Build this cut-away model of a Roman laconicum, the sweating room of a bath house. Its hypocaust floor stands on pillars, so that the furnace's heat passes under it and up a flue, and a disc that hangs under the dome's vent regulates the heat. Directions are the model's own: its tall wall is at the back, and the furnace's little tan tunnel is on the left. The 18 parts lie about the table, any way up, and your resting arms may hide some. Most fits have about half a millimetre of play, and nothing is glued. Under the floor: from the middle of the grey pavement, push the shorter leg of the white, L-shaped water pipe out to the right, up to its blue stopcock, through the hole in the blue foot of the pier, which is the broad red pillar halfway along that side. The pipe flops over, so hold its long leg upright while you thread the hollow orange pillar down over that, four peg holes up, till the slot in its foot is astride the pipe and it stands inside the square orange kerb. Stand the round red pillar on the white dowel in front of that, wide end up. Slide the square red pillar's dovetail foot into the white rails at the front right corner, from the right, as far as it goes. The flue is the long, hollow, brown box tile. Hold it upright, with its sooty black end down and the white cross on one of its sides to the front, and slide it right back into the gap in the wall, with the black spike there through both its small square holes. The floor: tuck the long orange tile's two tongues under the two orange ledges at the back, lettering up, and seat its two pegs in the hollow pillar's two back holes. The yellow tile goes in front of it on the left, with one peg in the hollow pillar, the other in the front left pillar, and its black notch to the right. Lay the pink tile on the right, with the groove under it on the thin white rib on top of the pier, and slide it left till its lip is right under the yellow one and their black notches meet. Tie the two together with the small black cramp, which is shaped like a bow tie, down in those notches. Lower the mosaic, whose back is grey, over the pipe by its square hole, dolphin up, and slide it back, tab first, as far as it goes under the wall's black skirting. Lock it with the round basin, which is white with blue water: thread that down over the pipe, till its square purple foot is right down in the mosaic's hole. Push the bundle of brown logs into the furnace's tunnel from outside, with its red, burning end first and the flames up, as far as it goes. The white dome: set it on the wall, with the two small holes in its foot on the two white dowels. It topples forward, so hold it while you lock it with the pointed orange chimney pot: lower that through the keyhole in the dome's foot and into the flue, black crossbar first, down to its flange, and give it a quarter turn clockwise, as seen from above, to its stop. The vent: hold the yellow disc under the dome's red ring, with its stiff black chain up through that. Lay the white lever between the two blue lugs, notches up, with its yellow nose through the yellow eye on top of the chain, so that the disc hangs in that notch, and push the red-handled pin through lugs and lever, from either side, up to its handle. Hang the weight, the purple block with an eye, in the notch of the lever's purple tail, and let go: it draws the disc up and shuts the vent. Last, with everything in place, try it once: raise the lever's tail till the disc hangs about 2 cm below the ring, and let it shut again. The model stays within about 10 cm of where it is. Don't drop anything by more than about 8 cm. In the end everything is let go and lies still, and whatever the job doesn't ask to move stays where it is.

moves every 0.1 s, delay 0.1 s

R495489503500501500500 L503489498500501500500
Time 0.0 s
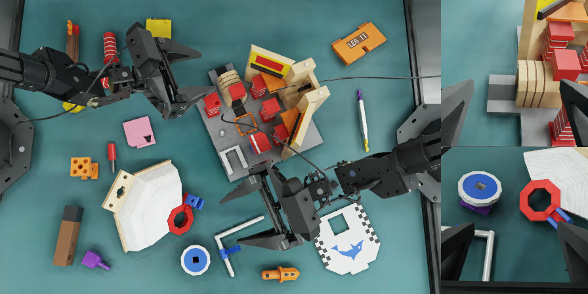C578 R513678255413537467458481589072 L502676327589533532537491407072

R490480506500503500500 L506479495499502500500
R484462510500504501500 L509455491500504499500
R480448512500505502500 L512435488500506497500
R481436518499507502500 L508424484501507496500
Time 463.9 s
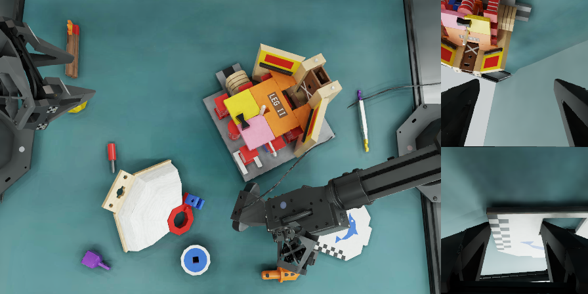C578 R559696248548586483535499594043 L458631303558578524446515583062

R495465501499499501490
R488454504498494503490
R484445508497491504490
R481436515496487506490
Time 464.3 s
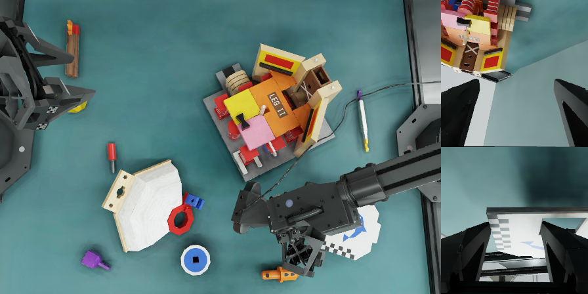C578 R558683249549586485528501596043 L458631303558578524446515583062

R480433521497485506490
R482437525498486506490
R484444526499487506490
R485452528500488506490
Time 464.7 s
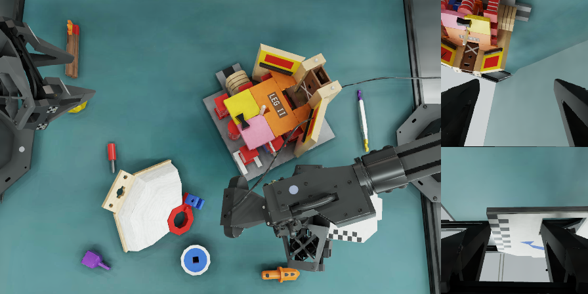C578 R553663256547588491509505599043 L458631303558578524446515583062

R485457529501488505490
R483466533502488504490
R480473535502488504490
R480479535502489503490
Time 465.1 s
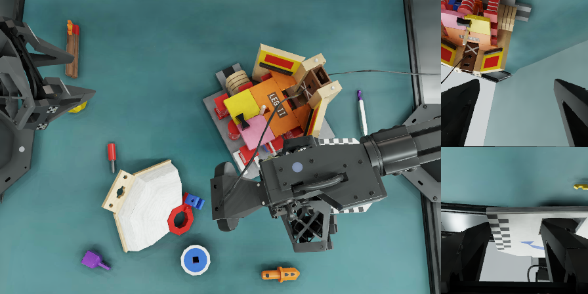C578 R548651267545589500491505600043 L458631303558578524446515583062

R478492536503489501490
R476503536504489500490
R474509537504489500490
R481506526503493500490
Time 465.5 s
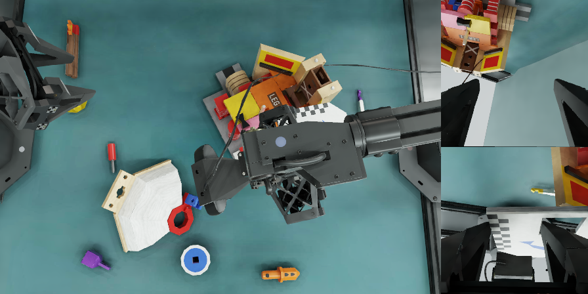C578 R541650278544589509475502597043 L458631303558578524446515583062

R482509526503494500490
R481512528502491499490
R482512525502493499490
R484512526503494500490
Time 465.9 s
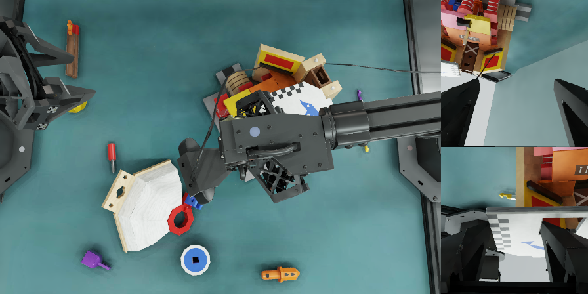C578 R536655287546588516465501594043 L458631303558578524446515583062

R485511524502494500490
R487510521502495499490
R490509518502497500490
R492509514501498500490
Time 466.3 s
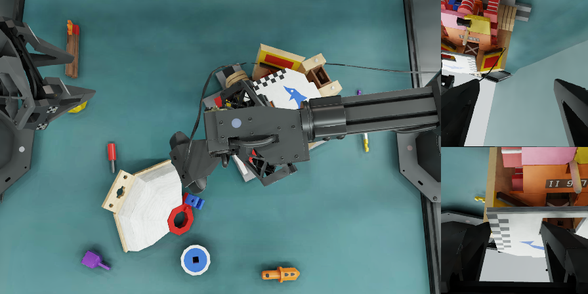C578 R533659293546586521458500591043 L458631303558578524446515583062

R492510512501498500490
R495509510
R496507507
R497507506
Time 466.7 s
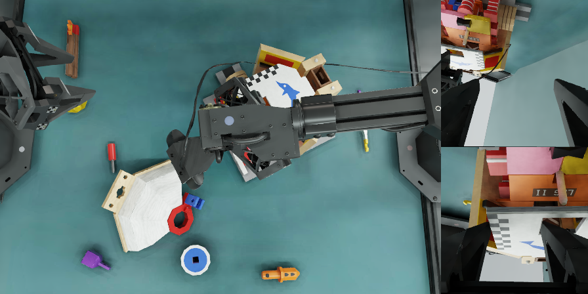C578 R531661295545586522456500590043 L458631303558578524446515583062

R498509505
R499510505500500500490
R499509505
R500506505
